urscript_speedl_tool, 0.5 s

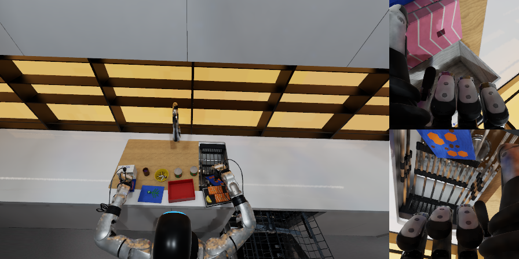R 147 846 455, -17 99 -4, 16 -1 -99, 53, tips -10 -63 143, -9 -130 145, 3 -82 91, 19 -84 92, 32 -91 84. L -394 911 423, -34 94 -5, -9 2 100, 59, tips -8 66 141, -8 140 142, 6 89 85, 19 95 84, 32 100 78. Camera 963, 2 71 71, 100 -3 0

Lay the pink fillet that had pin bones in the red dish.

speedl(in_tool([0.000, 0.000, 0.000, 0.00, 0.00, 0.00]), a=5) # right
rq_move(83) # right
set_thumb([0.000, 0.000, 0.000]) # right
set_index([0.000, 0.000, 0.000]) # right
set_middle([0.000, 0.000, 0.000]) # right
set_ring([0.000, 0.000, 0.000]) # right
set_little([0.000, 0.000, 0.000]) # right
speedl(in_tool([-0.001, -0.005, 0.031, 0.01, 0.01, -0.06]), a=5) # left
rq_move(71) # left
set_thumb([0.000, 0.000, 0.000]) # left
set_index([0.000, 0.000, 0.000]) # left
set_middle([0.000, 0.000, 0.000]) # left
set_ring([0.000, 0.000, 0.000]) # left
set_little([0.000, 0.000, 0.000]) # left
